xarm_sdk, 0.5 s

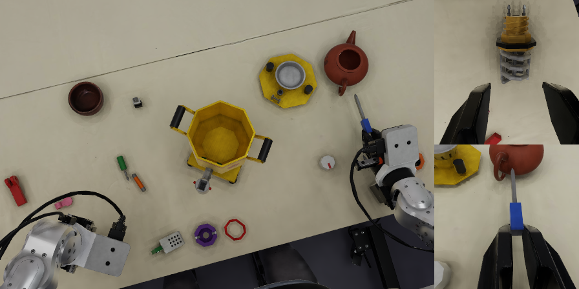R 265 -272 46, 86 2 -52, 2 -100 0, 9. L 188 246 67, -1 1 -100, -86 51 1, 45. Camera 139 34 833, 21 -5 -98, -22 -97 0
right.set_servo_cartesian([264.8, -271.9, 45.9, -179.5, -58.8, 0.6])
right.set_gripper_position(100)
left.set_servo_cartesian([188.1, 245.6, 67.1, 179.3, 0.3, -120.9])
left.set_gripper_position(475)

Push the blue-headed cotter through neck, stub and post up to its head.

right.set_servo_cartesian([240.6, -141.8, 45.3, -181.2, -59.8, 42.6])
right.set_gripper_position(0)
left.set_servo_cartesian([188.2, 245.5, 67.2, 179.3, 0.3, -121.0])
left.set_gripper_position(478)
